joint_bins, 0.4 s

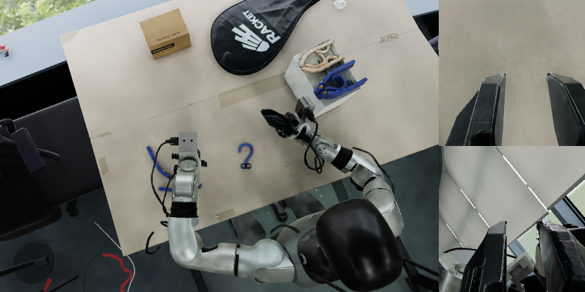R joints -34 -29 35 3 90 -10 34, 332 -3 192, 49 68 55, 80 -10 -60, 18. L joints -60 75 -46 3 -88 62 9, 341 218 51, 50 -14 -85, -33 -94 -4, 24. Camera 172 190 942, 17 -7 -98, -36 -93 0

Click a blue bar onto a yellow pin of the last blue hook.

128 128 128 128 128 128 128 55 134 131 129 161 134 114 120 78
